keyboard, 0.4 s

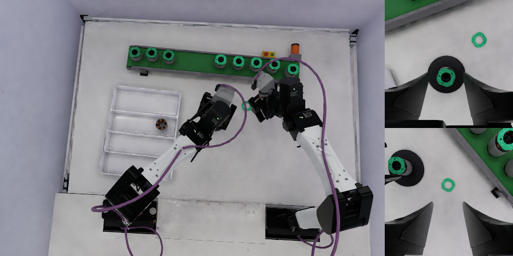R 235 946 233, -42 77 48, 75 0 66, 56. L 90 976 218, 35 67 65, 89 -3 -45, 66. Camera 1064, 0 99 15, 100 0 0

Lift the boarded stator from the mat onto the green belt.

R> f2 s1 L> f8 s1 k1 j1 x1
